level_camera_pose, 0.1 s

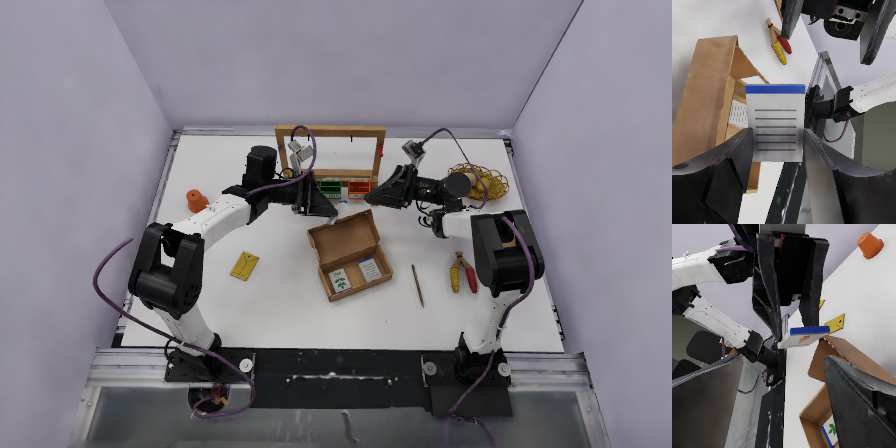R 90 744 503, -99 -11 13, -1 80 60, 66. L -8 778 482, 96 28 9, 29 -83 -48, 43. Camera 974, 1 87 50, 100 -1 0
R523686376401489513499580560066 L498695371596528509529417452043

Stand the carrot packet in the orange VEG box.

R522686375401489512498581559067 L499687372599516499512419443032
